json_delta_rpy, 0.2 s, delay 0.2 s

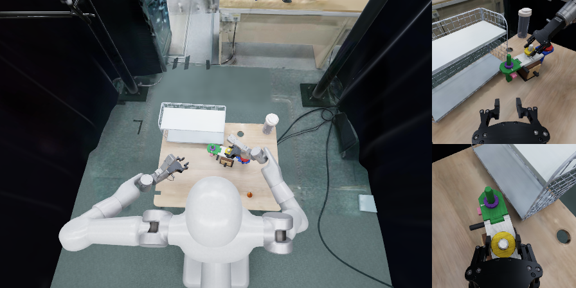R 462 -63 147, 36 60 -72, 86 -51 0, 46. L 364 195 216, 62 -63 -47, -71 -70 0, 31. Camera -17 -4 1415, 38 2 -92, 3 -100 -1

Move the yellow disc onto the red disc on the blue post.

{"right": {"position": {"x": -8.3, "y": -17.9, "z": 19.8}, "rotation": {"roll": 0.5, "pitch": 1.4, "yaw": 0.2}, "grip": 0.00}, "left": {"grip": 0.45}}
